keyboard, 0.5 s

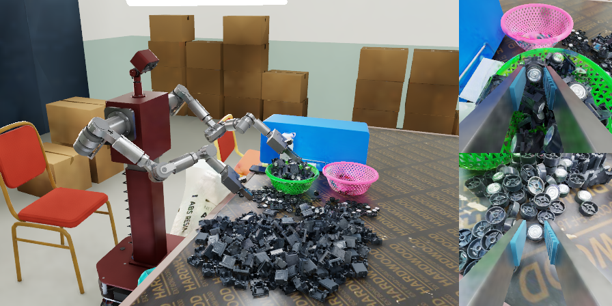R 93 844 1728, 70 71 2, 2 1 -100, 23. L 325 712 1883, 75 64 -15, -20 -1 -98, 23. Camera 863, 0 34 94, 100 0 0

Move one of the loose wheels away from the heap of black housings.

R> a2 f1 w4 x23 L> d1 f3 s1 z13
